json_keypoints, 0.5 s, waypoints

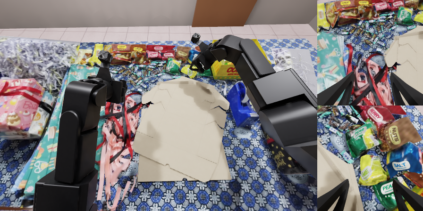R 717 -149 91, 41 38 -83, 78 -61 11, 70. L 522 167 167, 69 -15 -70, -21 -98 0, 59. Base. Camera 220 24 557, 50 0 -87, 0 -100 0
{"right": {"points": [667.4, -194.1, 190.1, 681.9, -121.0, 85.8, 752.2, -176.1, 95.7]}, "left": {"points": [438.9, 185.6, 252.0, 513.7, 128.7, 167.6, 530.4, 205.9, 167.3]}, "base": [0.0, 0.0, 0.000]}

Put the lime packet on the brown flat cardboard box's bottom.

{"right": {"points": [676.7, -193.1, 185.4, 688.9, -120.0, 80.9, 760.8, -173.0, 90.8]}, "left": {"points": [438.8, 185.5, 251.9, 513.6, 128.4, 167.5, 530.3, 206.0, 167.2]}, "base": [-0.2, 0.0, -0.001]}
